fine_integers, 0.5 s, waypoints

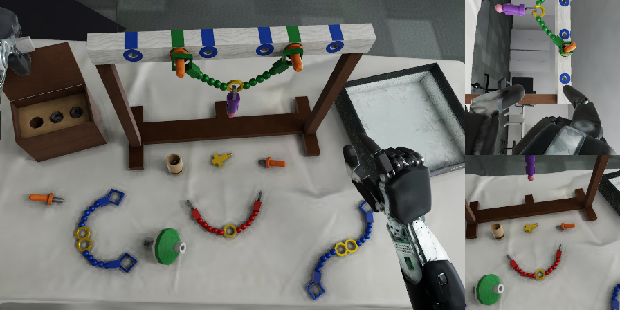R 393 -224 266, 82 57 9, -10 0 99, 45, tips 10 8 127, 9 82 144, -2 35 87, -18 32 83, -36 29 82. L 612 351 205, 51 13 -85, 82 22 52, 32, tips -7 7 126, -5 69 144, 4 34 85, 21 31 80, 37 31 78. Camera 154 1 757, 40 -7 -91, -1 -100 7
39282,-22431,26619,7622,15692,16624,4550,971,783,12676,891,8153,14354,-191,3547,8652,-1843,3177,8327,-3580,2946,8191,61242,35074,20543,16700,21667,6097,3164,-740,656,12632,-514,6907,14415,440,3355,8460,2064,3112,8045,3707,3115,7770

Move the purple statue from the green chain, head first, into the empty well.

39281,-22439,26611,7649,15711,16617,4202,972,770,12675,891,8161,14354,-191,3546,8652,-1843,3177,8327,-3580,2946,8191,60024,34664,23517,16701,21516,6279,4380,-740,648,12632,-556,7239,14448,440,3355,8460,2064,3112,8045,3707,3116,7769
